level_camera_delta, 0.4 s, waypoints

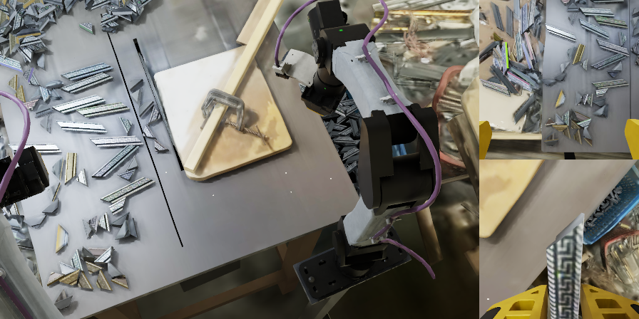R 160 1022 556, -2 99 14, 48 -12 87, 19. L -351 805 305, -18 87 46, 92 -1 38, 93. Camera 1123, 0 92 39, 100 0 0

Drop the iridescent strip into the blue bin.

R590544623511542507481 L500500500500500500501
